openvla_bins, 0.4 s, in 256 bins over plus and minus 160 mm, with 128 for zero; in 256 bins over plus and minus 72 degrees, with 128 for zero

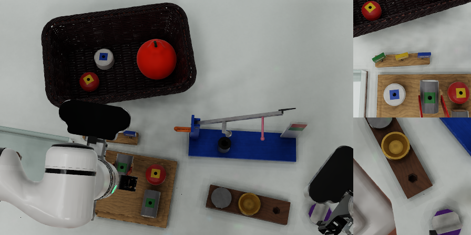R 288 175 943, -7 23 97, 64 -74 22, 53. L -108 109 893, 3 12 99, 98 16 -5, 40. Camera 1025, 0 -29 -96

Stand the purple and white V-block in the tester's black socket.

121 132 154 128 122 109 224 128 128 128 128 128 128 129
